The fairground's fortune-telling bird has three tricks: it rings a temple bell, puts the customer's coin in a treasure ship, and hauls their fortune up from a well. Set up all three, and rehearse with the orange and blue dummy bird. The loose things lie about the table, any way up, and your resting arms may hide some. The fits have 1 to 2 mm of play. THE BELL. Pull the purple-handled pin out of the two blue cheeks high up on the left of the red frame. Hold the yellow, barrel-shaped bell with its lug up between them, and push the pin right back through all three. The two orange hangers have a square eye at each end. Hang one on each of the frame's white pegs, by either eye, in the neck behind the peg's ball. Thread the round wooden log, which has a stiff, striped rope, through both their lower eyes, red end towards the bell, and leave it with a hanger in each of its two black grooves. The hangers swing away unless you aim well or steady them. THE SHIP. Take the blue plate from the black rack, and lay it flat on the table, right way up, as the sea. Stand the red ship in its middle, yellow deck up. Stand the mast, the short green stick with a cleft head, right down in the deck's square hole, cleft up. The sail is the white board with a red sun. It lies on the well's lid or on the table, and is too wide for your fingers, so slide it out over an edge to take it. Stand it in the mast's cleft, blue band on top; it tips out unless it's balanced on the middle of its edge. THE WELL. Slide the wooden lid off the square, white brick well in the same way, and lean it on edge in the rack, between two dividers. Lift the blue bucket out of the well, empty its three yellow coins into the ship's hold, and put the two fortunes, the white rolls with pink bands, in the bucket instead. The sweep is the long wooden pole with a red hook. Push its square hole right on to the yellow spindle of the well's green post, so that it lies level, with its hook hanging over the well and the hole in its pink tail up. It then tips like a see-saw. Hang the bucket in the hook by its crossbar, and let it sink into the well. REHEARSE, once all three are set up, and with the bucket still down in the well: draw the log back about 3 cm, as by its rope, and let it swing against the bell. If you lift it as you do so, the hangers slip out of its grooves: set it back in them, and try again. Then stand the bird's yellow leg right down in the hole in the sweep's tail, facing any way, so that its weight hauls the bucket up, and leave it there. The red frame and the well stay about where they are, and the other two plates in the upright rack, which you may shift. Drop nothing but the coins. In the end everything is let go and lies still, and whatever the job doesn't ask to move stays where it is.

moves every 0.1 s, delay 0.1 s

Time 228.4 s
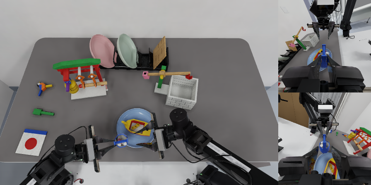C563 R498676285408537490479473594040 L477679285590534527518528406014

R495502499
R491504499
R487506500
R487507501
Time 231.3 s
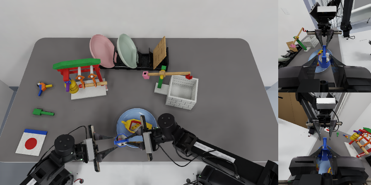C563 R488680284407536491481472594014 L477678285590533527518529406035

hold
hold
L495499499
L491497497
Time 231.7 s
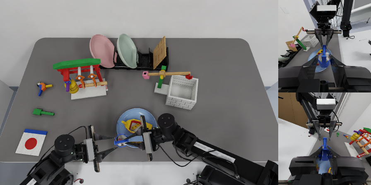C563 R488680284407536491480473594014 L477679285590533527518529406035

L487495495
L486494493
L487496493
L489497493
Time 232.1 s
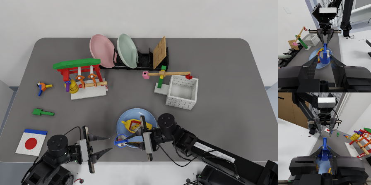C563 R488680284407536490480473594014 L472677284590533529520528406035

L494498495
L496497495
L495497495
L494496495
